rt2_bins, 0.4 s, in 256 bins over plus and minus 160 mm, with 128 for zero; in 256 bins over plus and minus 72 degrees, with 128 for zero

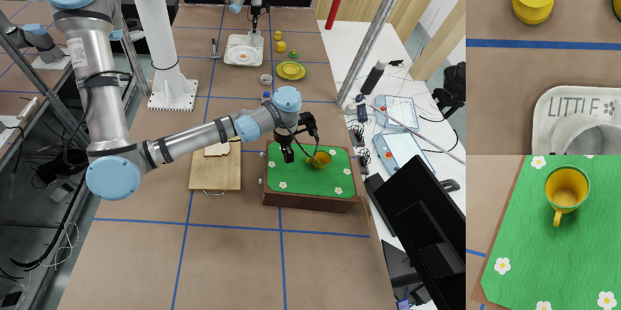R 572 -584 259, 16 12 -98, 24 -97 -8, 87. L 479 660 66, -1 -14 -99, 0 -99 14, 8. Camera 400 -1124 1003, -2 57 -82, 100 5 0

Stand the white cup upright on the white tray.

0 128 128 128 128 128 128 1 129 128 128 128 128 128 255
